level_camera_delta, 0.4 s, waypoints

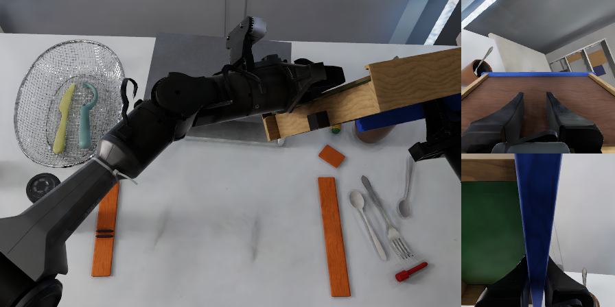R 298 536 393, -37 -10 92, 89 24 39, 12. L 144 512 401, 90 22 37, 36 -86 -37, 27. Camera 861, 2 87 48, 100 -3 0

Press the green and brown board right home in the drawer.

R507501501500503499488 L508504498499501500501
